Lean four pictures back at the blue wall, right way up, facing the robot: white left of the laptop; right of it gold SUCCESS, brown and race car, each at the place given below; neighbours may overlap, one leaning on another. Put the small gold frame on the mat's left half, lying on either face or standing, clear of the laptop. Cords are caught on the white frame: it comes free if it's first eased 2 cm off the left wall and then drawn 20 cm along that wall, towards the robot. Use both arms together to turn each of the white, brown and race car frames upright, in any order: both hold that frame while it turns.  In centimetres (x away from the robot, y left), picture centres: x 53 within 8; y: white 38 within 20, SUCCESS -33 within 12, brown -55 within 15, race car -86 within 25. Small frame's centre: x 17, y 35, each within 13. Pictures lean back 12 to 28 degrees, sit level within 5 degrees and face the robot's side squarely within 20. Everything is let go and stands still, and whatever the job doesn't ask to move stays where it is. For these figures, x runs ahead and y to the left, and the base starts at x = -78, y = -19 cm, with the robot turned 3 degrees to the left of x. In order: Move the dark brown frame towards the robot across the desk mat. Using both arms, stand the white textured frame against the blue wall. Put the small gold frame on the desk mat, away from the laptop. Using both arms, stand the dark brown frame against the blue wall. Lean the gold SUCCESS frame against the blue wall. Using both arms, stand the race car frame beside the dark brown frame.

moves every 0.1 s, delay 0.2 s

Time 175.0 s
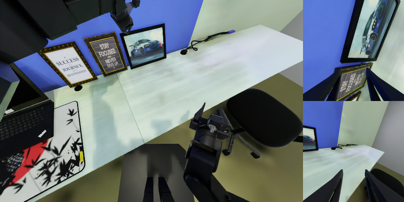C560 R556572288543491590587476456044e583601195 L463557397494579561561551439048e421509305

L518508445499505499500
L517506446499505499500e477515487
L515504454500504499500e483513490
L514505460499503499500
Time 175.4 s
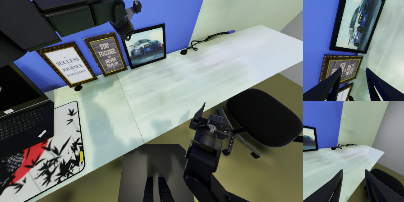C560 R556572288543491590587476456044e583601195 L467557376494580560561551439048e409512299

L510504470
L508504478
L503506488
L501506495e499498499
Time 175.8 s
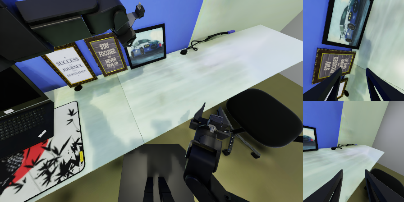C560 R556572288543491590587476456044e583601195 L471557364497580560560550437048e405514296

L499505499e500498500
L499505499
hold
hold
